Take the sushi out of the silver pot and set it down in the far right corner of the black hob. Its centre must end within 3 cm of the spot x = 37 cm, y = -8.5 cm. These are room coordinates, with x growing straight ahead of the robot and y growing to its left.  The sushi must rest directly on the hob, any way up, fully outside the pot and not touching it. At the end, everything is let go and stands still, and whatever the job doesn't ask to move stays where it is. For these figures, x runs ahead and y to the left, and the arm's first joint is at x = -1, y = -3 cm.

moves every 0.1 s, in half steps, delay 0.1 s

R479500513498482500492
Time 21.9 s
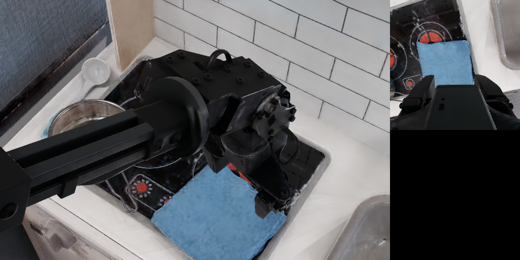C555 R507624322506599511434495575051

R455500528496462499492
R423500548496438497495
R397502563496420497500
R384506569494410497500
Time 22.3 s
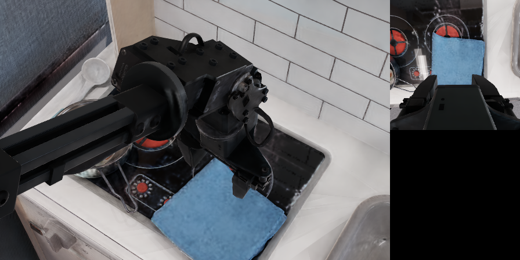C555 R497624328503599510413498550044

R382510571492408497500
R391516566492410497500
R397520559492410497500
R411526547492418497500
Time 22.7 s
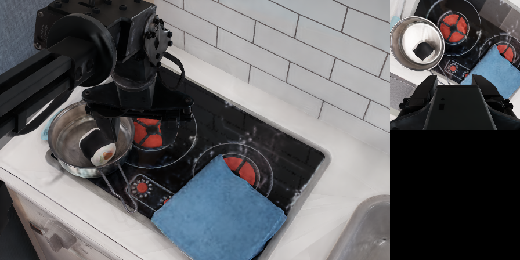C555 R479626340500600505400500492044

R425530542494426499500
R447534527494438499500
R464538517494446499500
R479532509496458499500
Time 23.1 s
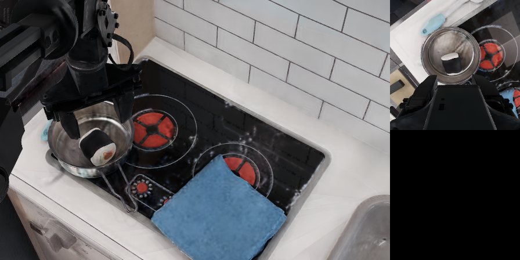C555 R470631345499600501411500454044

R487526506498466498500
R491514505502482500500
R490506503502492500500
R490502503
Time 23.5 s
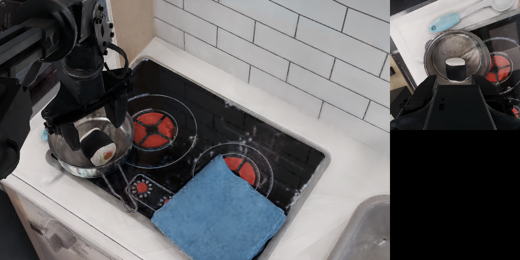C555 R469635345499600499421499439044

R490502503
R490502503
R490502503
R494500503
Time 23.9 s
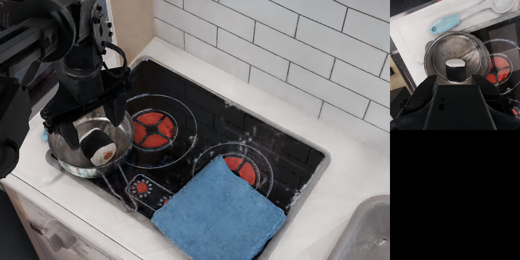C555 R468635346500600500421499438044

hold
hold
hold
R504514501500504500500
R508530501498510500500
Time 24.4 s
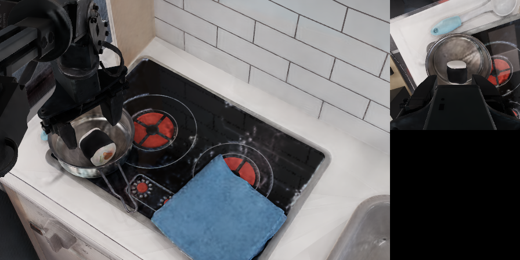C555 R468636346500600501422500438044

R506542499498508500500
R504548500
R502540498
R501534492
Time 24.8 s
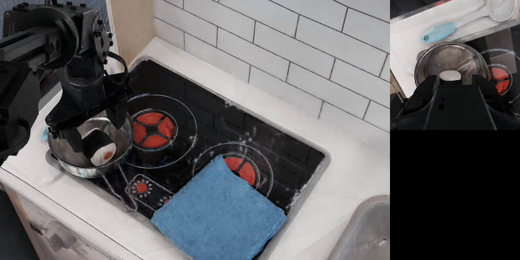C555 R468643348500600502421502438044

R501522494
R501514494
R501508496498502500472
R501504496498502500472
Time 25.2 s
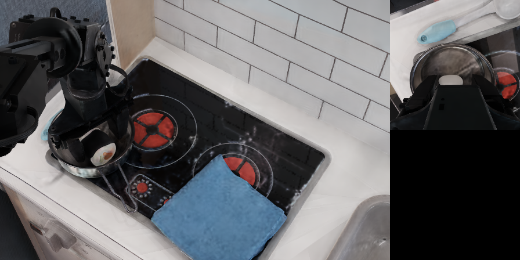C555 R468646348500600502421501439038

R501504496498502500484
R503504496498502500492
R503502496498502500492
R502502498498502500492
R500486500
R502468504
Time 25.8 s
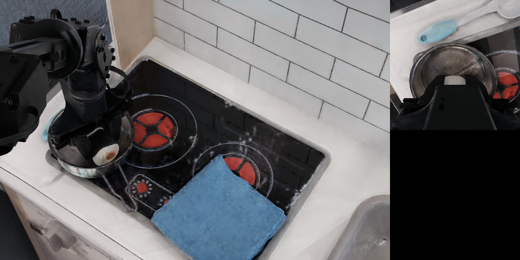C555 R468646348500600501421501438025

R503446508
R503434508
R503434512508500499490
R503444512508500499490
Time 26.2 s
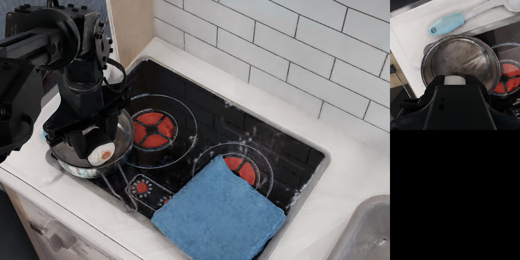C555 R468641346499600495422496438025

R503464508
R503480508
R503488506
R503488506
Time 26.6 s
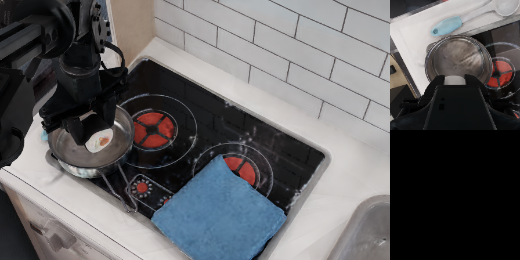C555 R468636346499600497422497438025

R503488506
R503488506
R502492504
R500494502
hold
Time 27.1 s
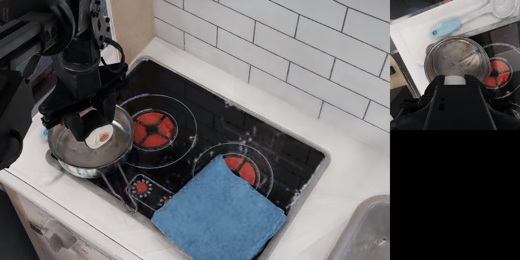C555 R468635347499600498422498438025

hold
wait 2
R528500497
R556500493
R601502487
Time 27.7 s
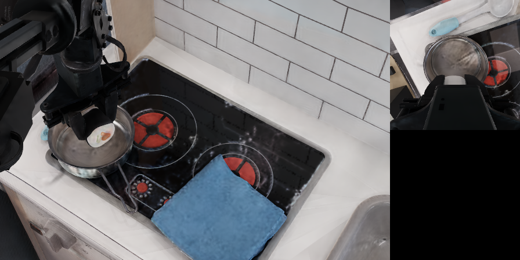C555 R471635347499600498422498438025

R635502483
R653504479498508500490
R654504477498510500490
R648512474496508500490
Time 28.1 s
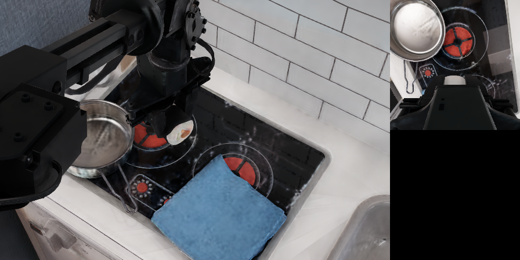C555 R496632345499600501422500437025

R644514474496506500490
R622534475496506500490
R600554475496506500490
R560568480
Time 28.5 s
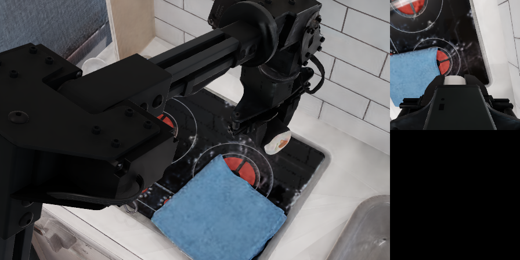C555 R519635343499600501421500439025

R533572488
R513560492
R505550493
R501534494
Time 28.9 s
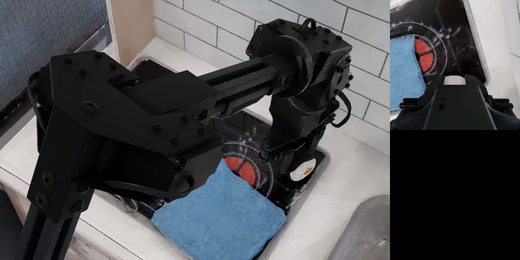C555 R523644342499600501420500441025

R501524494
R501516494498498500528
R501512496498498500528
R501512494498498500519
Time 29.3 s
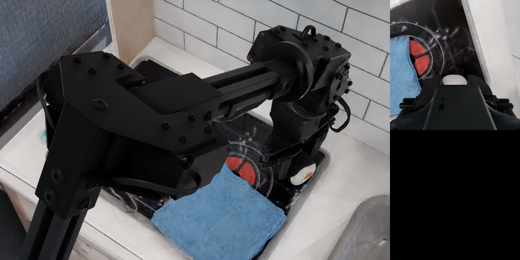C555 R523646343500600502420501441048

R501512494
R504494498
R506474499
R504450498
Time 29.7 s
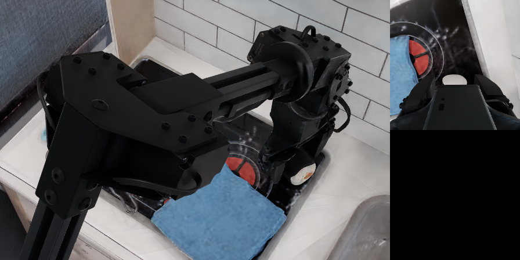C555 R523646342499600501420500440051

R504428500
R495424491
R488424483
R488454485
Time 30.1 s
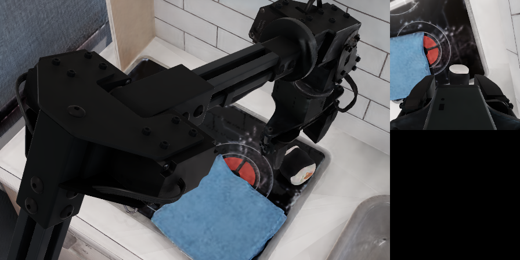C555 R522633341498600500420499440051

R497482494
hold
R498504496
R498504496
R497504494
R498502496
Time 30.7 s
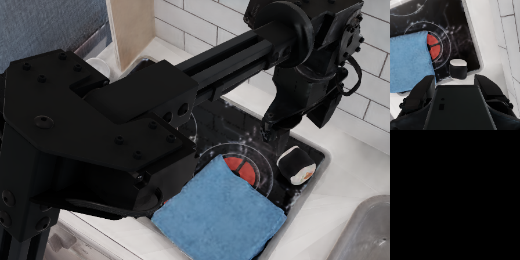C555 R522630341500600501420501440051

hold
hold
hold
hold
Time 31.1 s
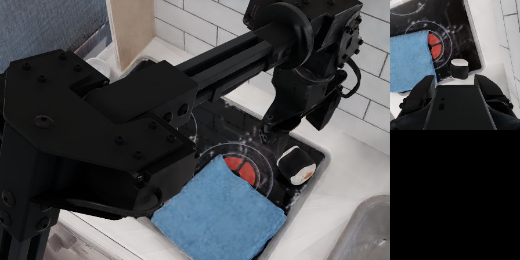C555 R522630341500600501420500439051

hold
hold
hold
hold
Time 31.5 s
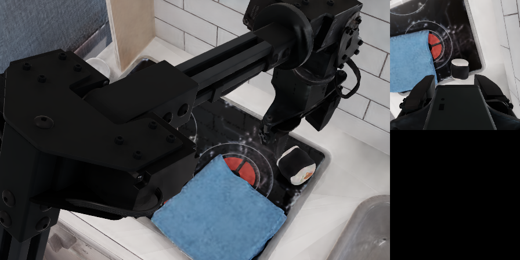C555 R522630340500600501420500439051

hold
hold
hold
hold
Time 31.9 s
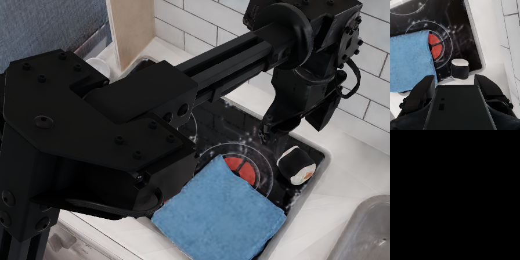C555 R522630340500600501420500439051

done
